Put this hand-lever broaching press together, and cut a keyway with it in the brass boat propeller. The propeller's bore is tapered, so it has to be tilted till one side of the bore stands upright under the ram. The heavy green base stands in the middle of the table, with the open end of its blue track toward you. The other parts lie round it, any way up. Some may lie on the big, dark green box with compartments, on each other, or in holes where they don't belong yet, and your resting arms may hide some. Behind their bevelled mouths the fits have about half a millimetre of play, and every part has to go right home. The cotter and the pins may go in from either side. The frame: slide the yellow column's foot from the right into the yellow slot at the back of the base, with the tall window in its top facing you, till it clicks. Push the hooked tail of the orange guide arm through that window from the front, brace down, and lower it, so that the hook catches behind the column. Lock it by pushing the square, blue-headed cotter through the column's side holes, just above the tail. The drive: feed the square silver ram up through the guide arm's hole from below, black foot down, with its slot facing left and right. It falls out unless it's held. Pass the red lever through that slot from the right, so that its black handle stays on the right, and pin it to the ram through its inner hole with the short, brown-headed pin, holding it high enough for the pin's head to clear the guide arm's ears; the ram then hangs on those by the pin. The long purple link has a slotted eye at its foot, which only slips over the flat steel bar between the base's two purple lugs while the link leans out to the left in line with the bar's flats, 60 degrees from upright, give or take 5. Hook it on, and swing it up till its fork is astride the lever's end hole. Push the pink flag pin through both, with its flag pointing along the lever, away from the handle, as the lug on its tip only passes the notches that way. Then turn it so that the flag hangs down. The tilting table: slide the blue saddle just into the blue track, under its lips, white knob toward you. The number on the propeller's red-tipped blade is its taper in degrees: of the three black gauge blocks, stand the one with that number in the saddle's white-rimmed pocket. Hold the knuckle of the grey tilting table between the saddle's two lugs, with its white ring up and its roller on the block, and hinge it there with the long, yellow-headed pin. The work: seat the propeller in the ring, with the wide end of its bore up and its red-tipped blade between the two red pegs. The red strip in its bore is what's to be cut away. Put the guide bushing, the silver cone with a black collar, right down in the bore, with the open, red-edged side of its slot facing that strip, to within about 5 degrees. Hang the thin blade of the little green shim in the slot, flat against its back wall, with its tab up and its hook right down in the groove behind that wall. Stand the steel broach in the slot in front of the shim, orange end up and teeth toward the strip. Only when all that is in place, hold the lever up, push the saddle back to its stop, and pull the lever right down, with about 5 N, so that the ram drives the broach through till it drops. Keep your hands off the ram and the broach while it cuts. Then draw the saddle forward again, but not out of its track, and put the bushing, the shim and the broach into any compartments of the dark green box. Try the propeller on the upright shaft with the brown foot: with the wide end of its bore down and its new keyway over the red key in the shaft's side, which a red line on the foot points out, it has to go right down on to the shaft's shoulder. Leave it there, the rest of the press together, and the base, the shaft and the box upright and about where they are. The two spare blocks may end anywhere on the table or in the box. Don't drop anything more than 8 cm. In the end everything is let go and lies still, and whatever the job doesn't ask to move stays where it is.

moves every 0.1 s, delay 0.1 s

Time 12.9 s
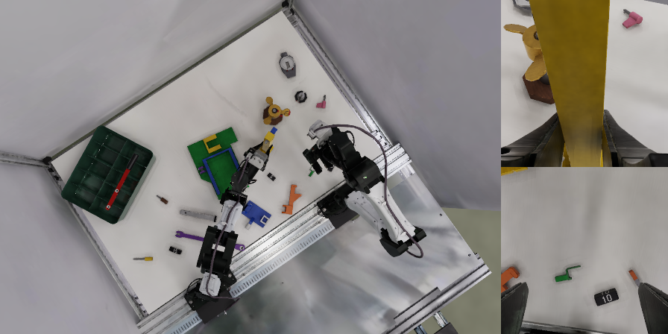C585 R553803291458580543574504567085 L516828296557505582582497443024

R469496491506518499500 L475467490507521500490
R478495496506516500500 L482469491507517500490
R480491498509518503500 L478474498506516500490
R477490496511518506500 L479480503506518501490
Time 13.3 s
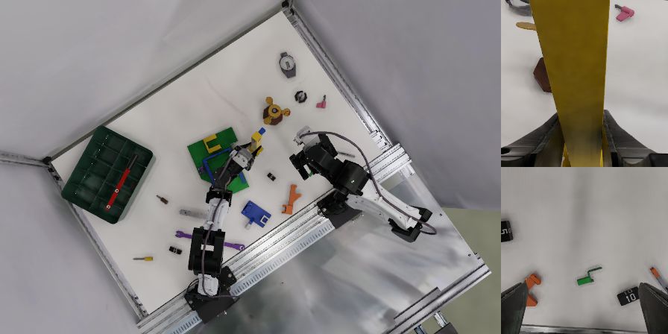C585 R545803286463581546579501561085 L506826295567504574574495433024

R469488489512515507500 L477485506505521501490
R468486487513513511500 L472497511504521501490
R471484490513514513500 L467515514500520501490
R473485490513512515500 L470525513497521501490
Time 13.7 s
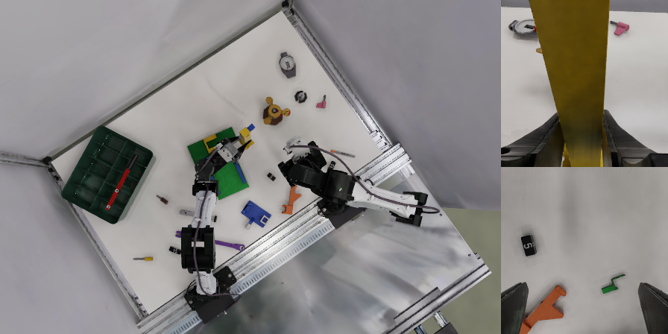C585 R535802279463576554582500557085 L496819300577499564564500423024

R471487492512511515500 L471528508497521501490
R469490496512510514500 L471524503499521501490
R467492498511509513500 L468523500500520501490
R475492501510507511500 L477519497500516501490
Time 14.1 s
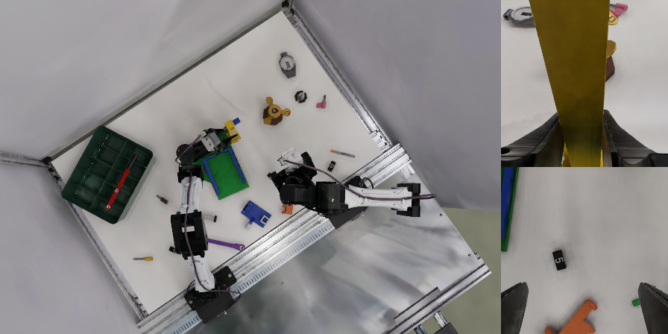C585 R526800273458568560584504554085 L484826305586499551551499414024

R470496502509506510500 L489514494499512501490
R465499504510505510500 L501510491498508501490
R464503503509504508500 L506505493499506501490
R461509506509502507500 L507504496499505501490
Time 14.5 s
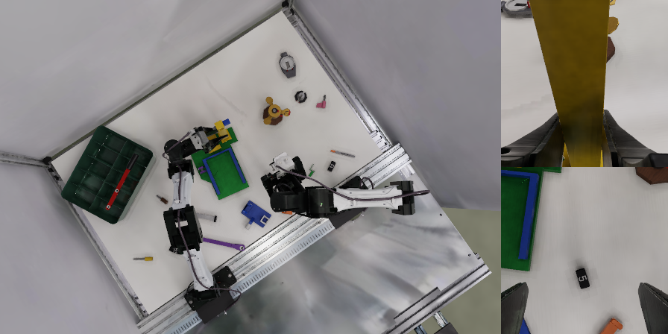C585 R518801272455562565585507553085 L477829305590499544544499410024

R461512510508502506500 L506503498499504500490
R462515513509501505500 L506503498499503500490
R464523516509501503500 L506504498
R466527519510500502500 L505506498
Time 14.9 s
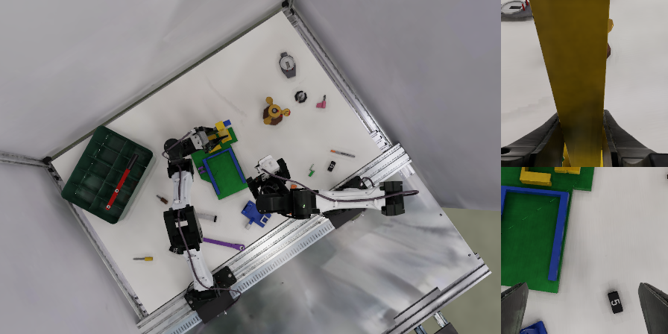C585 R505805272451557566584510554085 L478828304591499542542500409024

R468526520510500502500 L503506499
R468526521511500502500 L501505499
R470527522511499502500 L499504500
R473526521511499502500
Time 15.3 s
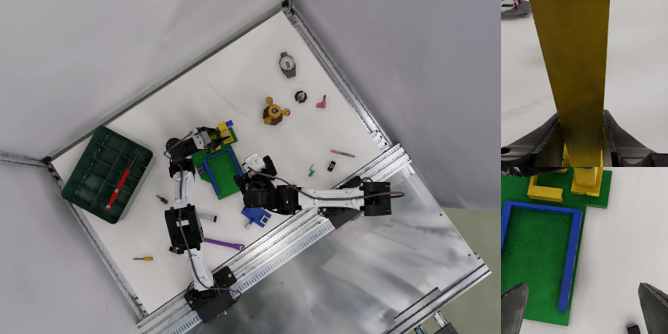C585 R495814276449553568583508555085 L479830304592500540540498408024

R482518518510500502500
R486514516509500502500
R490512515508501502500
R492514515508501501500
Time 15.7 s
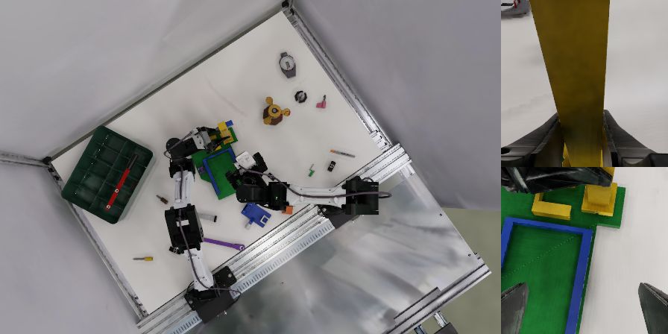C585 R487820280447549569582507557085 L479830304592500540540498408024

R496517513507501499500
R499515512507501499500
R500511511506501499500
R501510510506501499500
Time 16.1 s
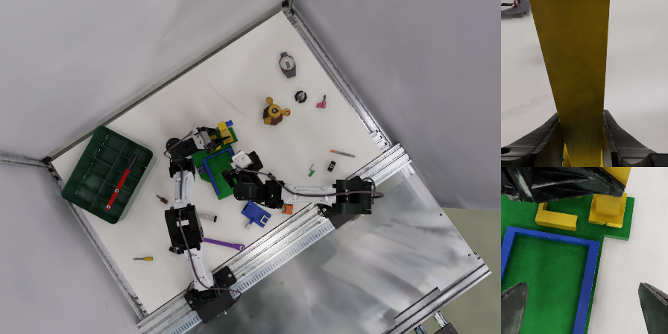C585 R484824282446546570581506559085 L479830304592500540540498408024

R502511509505502499500
R503512509505502498500
R504512509505502498500
R505510507505502498500
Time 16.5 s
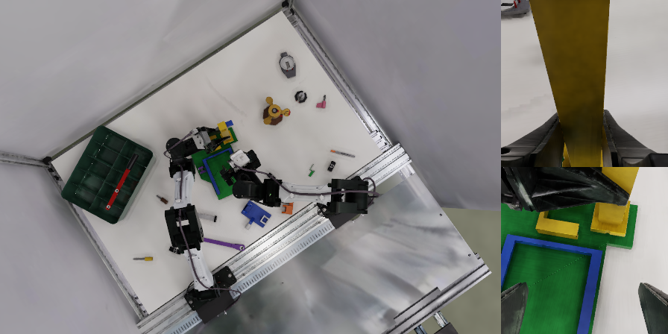C585 R482826283445544571581506559085 L479830304592500540540498408024

R507508506504502498500
R508506505504502498500
R509506506503502497500
R510507505503502497500
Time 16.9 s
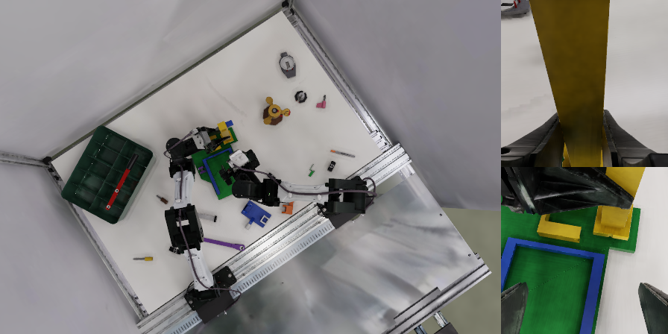C585 R481826284444543571580506559085 L479830304592500540540498408024

R510507505503502497500
R509506504503502497500
R506502503503502498500
R502499503
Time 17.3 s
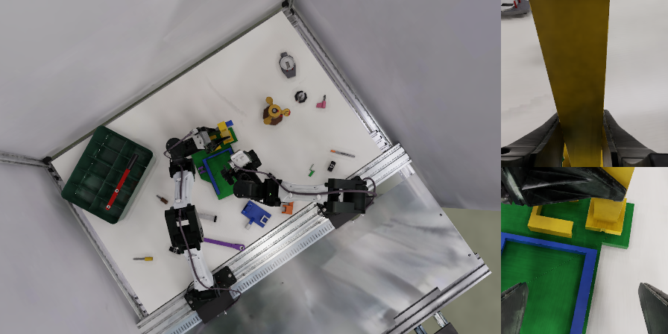C585 R483828284446543572581503559085 L479830304592500540540498408024

R501499502
hold
hold
hold
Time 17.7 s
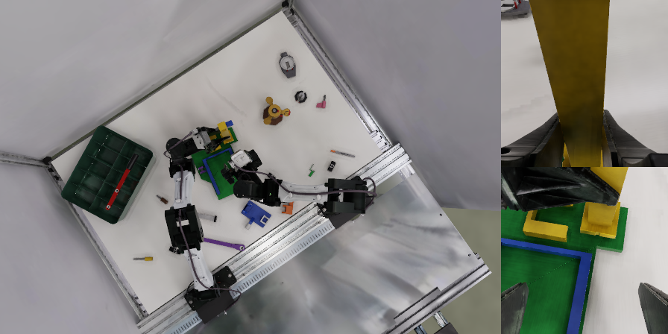C585 R483828285447542574582502558085 L479830304592500540540498408024

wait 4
L500500499502500501490
L500500499503500501490
L499503499504500501490
L498504500504500501490
L498503501504500501490
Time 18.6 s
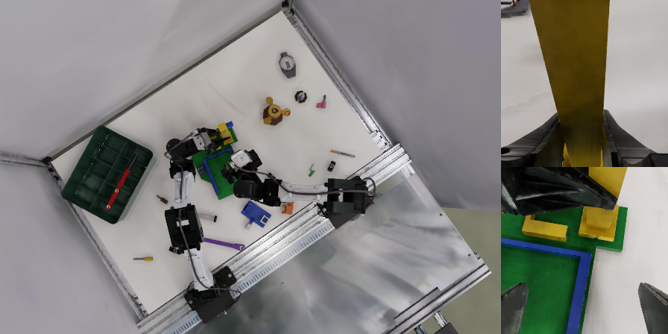C585 R484828285447542574582502558085 L479831303592500540540499408024

L499507501
L499509500500500501490
L499508500
L498508500
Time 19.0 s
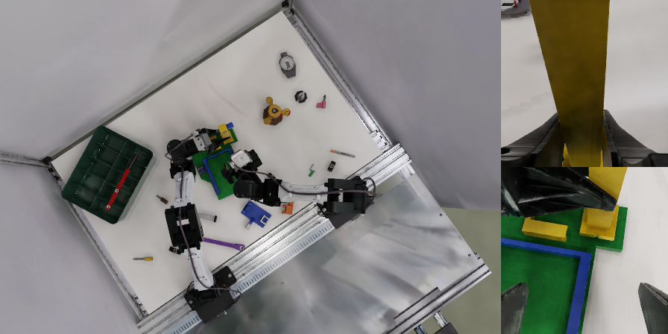C585 R484828285447542574582502558085 L479832303592499540540502408024

L497511500497500500490
L498510500497500499490
L498509500497500499490
L498506500
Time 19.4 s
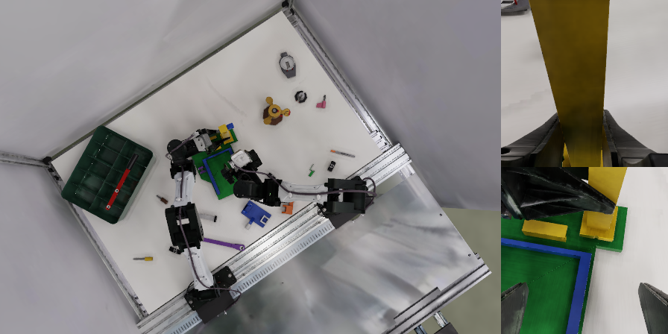C585 R484828285447542574582502558085 L479834303592500540540502408024

L498501500
L497498501
L498499500
L498499500
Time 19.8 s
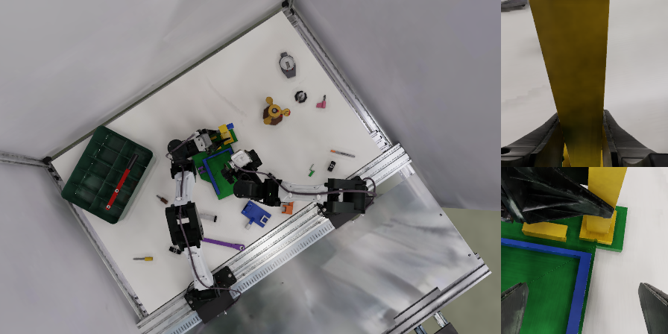C585 R484828285447542574582502558085 L479835303592500540540501408024

L498499501
L498499501
hold
hold
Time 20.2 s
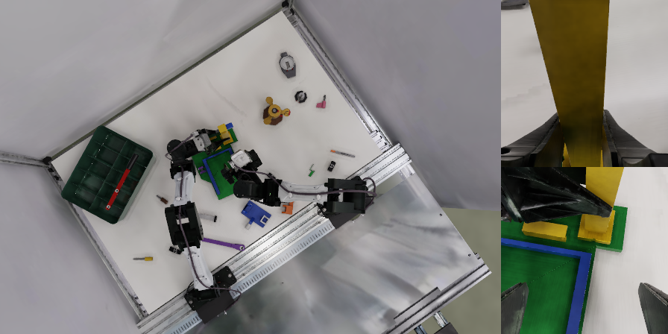C585 R484828285447542574582502558085 L479835303591500541541500409024

L501498501
L501497501
L501497501
L500498501
L501498500
hold
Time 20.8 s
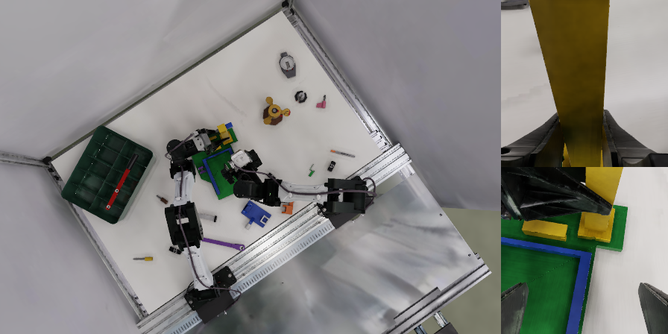C585 R484828285447542574581502558085 L478835303591500541541500409024

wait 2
L499499501
L497497502499499500490
L497497502
L498498502
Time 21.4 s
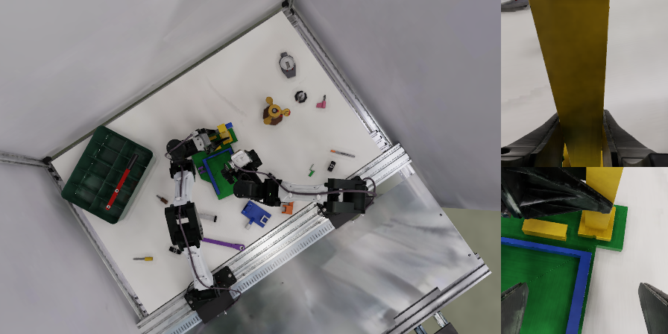C585 R484828285447542574581502558085 L478835304592499540540501408024

L498499501
L498499501
L498499501
L498498501
L498498501
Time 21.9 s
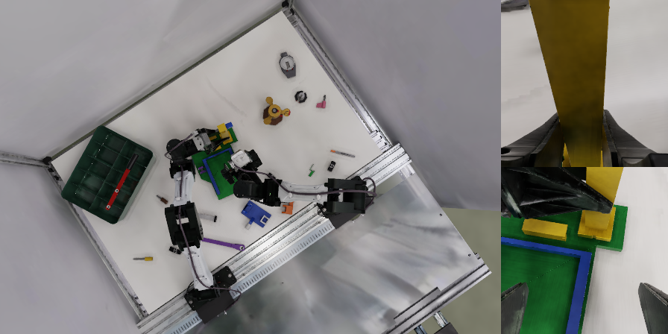C585 R484828285447542574581502558085 L478835304592500540540500408024

L498498502
L498497502
L498496502
L499497502
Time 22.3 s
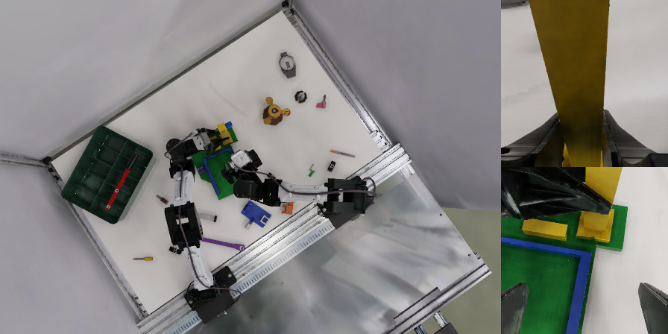C585 R484828285447542574581502558085 L478835303591500540540498409024

L499497501
L500497501
L500497501
L500497500
L500497500
L500497500
L500497500
L500498500
L500497500
L500498500
L500497500
L500497500
L500498500
L500498500
L497498499
L495498498
L495499498
L496499499
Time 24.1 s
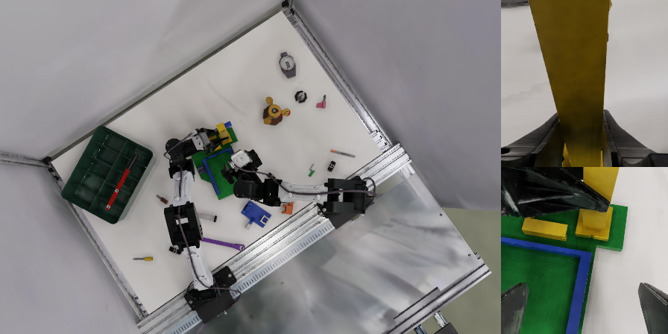C585 R484828285447542574581502558085 L477835304591500541541498409024

L499499498
L501499498
L501498498
L501498498
L501499498
L501499498
L501499498
L501499498
L501499498
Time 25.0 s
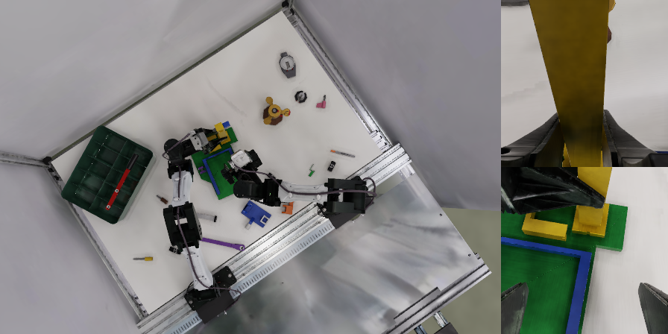C585 R484828285447542574581502558085 L476835304591500542542499409024

L501501498
L501502498
L501503498
L501503499
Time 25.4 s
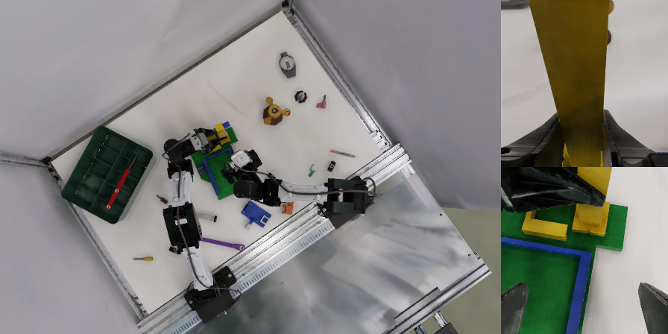C585 R484828285447542574581502558085 L476834304591500541541499409024

L501502499
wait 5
L500503499
L500506497
L501506497
L499506497
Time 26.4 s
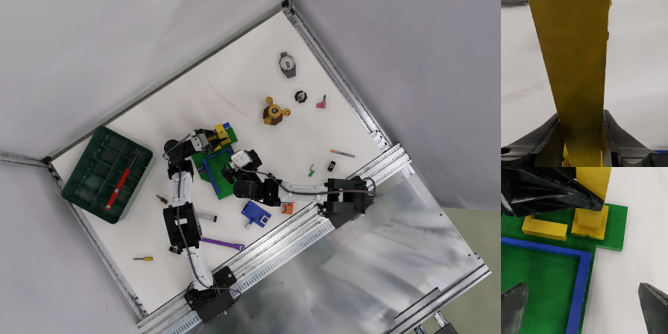C585 R484828285447542574581502558085 L477835303591500541541499409024

L497504498
L494505497
L492506496
L491506496
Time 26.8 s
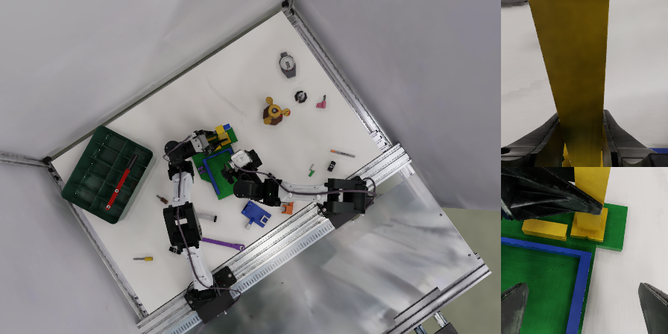C585 R484828285447542574581502558085 L477836302591500541541500409024

L489506496
L488506497498498500490
L487506497497497500490
L489506498497497500490
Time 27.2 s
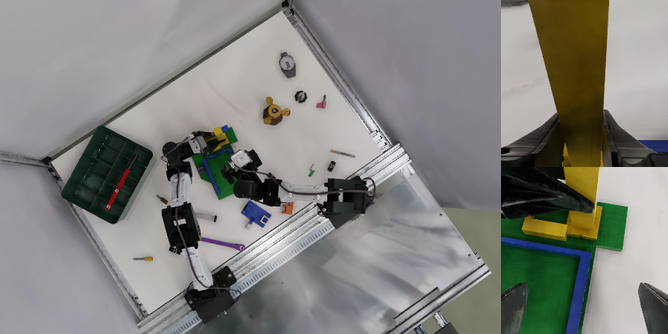C585 R484828285447542574581502558085 L475836302591500541541502409024

L489506498496498499490
L488506498496497499490
L485507497496497499490
L485507497496497499490
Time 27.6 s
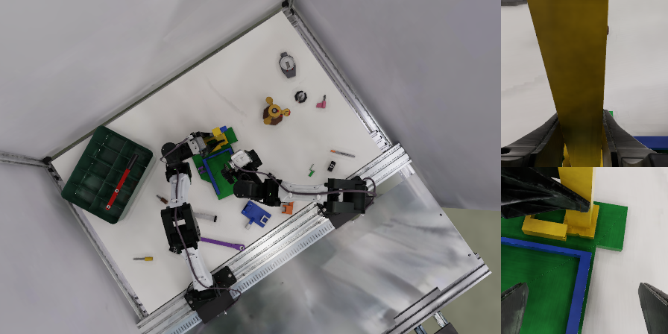C585 R484828285447542574581502558085 L474836301591500542542502409024

L483507496496497499490
L480507495496497499490
L500500500500500500490
hold
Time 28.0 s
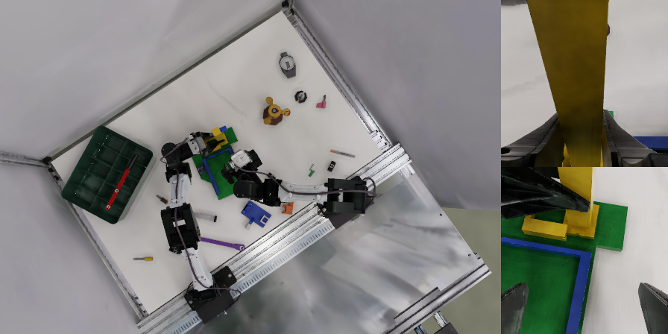C585 R484828285447542574581502558085 L474835301591500542542502409024

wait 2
L496498500
L495496501501500500490
L493493502502500501490
L493493502
L491493503500500501490
L490494505498501501490
L487494504
L484494503497500501490
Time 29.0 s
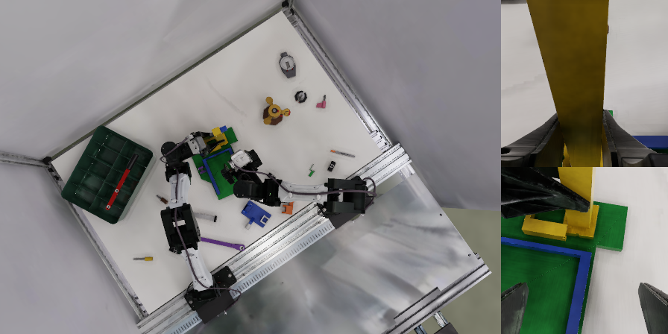C585 R484828285447542574581502558085 L474836301591501541541501409024

L484494503
L486495502
L488497501
L486499500498498500490
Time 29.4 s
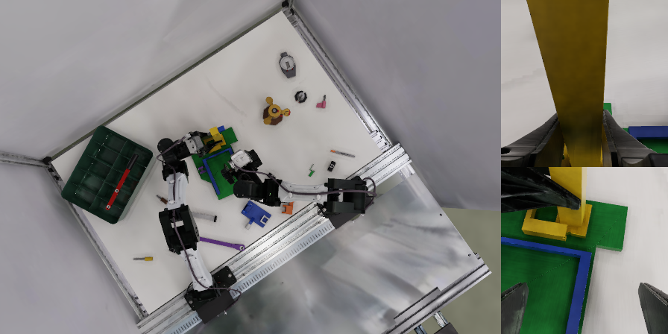C585 R484828285447542574581502558085 L472836301592502540540500408024

L486500499498498500490
L486501498497497500490
L486502498497497500490
L486503497497497499490
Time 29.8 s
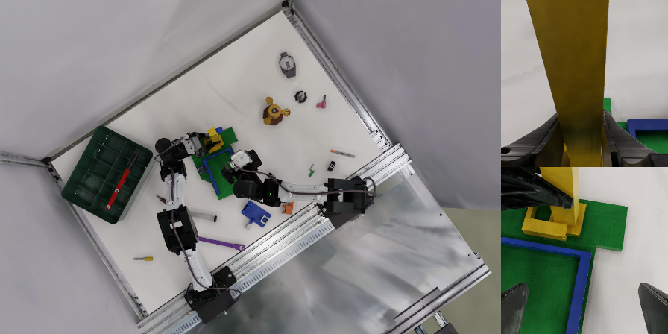C585 R484828285447542574581502558085 L470836300592502539539500408024

L486503497496497499490
L484503496496497499490
L483503495496498499490
L485503496497498499490
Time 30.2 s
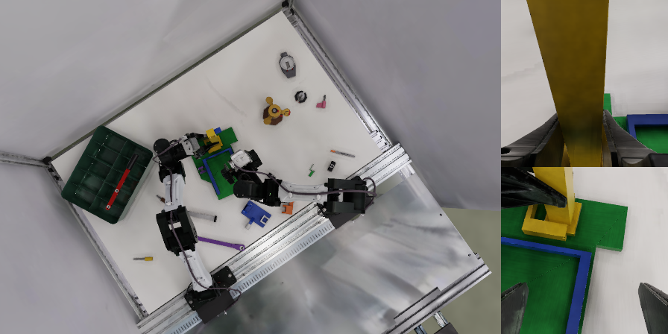C585 R484828285447542574581502558085 L469836299592502539539500408024

L483503495497498499490
L480503494496498499490
L480503494496498499490
L479503494496498499490
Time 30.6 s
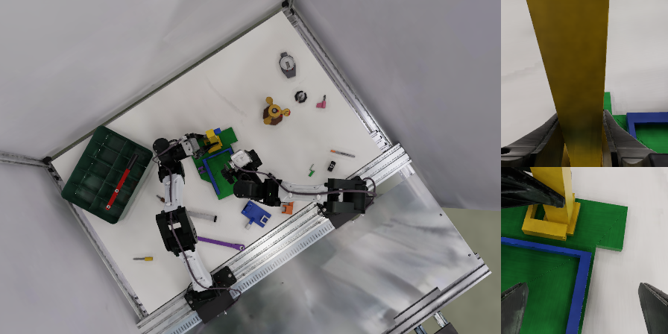C585 R484828285447542574581502558085 L468836299592502539539501408024

L477502494496498498490
L475502493496498498490
L474502493497498498490
L472501492497498498490
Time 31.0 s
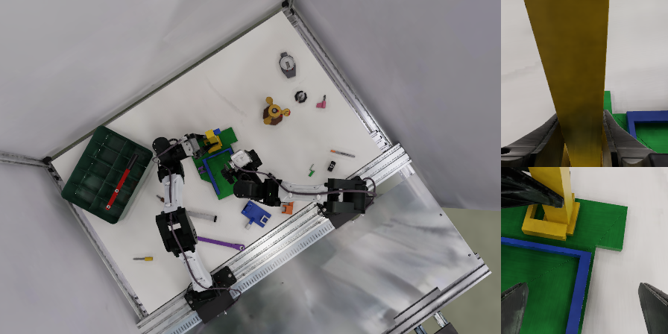C585 R484828285447542574581502558085 L468836299592503540540501408024

L500500500500500500490
hold
hold
L497500500
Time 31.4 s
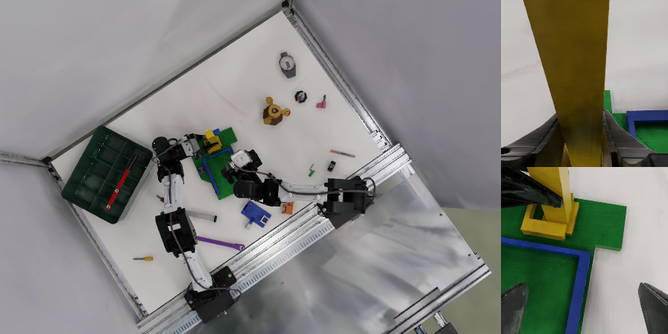C585 R484828285447542574581502558085 L468836299592504540540501408024

L496502500499499500490
L494503500499498500490
L492504499498497499490
L490504499498496499490
L488504498498495499490
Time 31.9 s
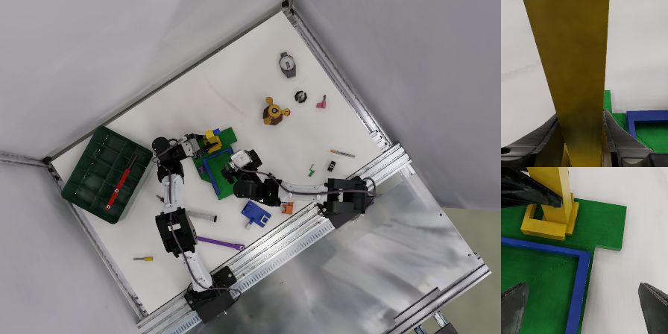C585 R484828285447542574581502558085 L468836299591503540540501408024

L486505498497494499490
L485503496497495498490
L483502494497497498490
L482503492497498498490
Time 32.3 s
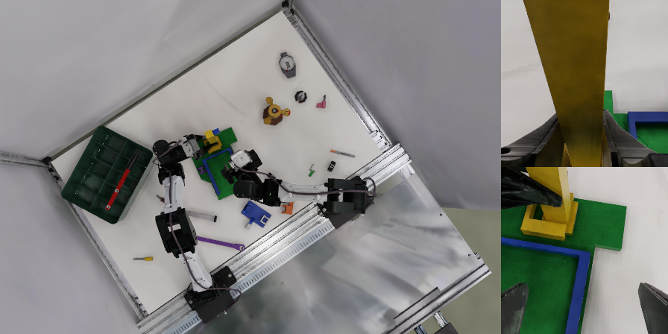C585 R484828285447542574581502558085 L468836299590503543543501410024

L481504490497500498490
L479503490497500498490
L500500500500500500490
hold
hold
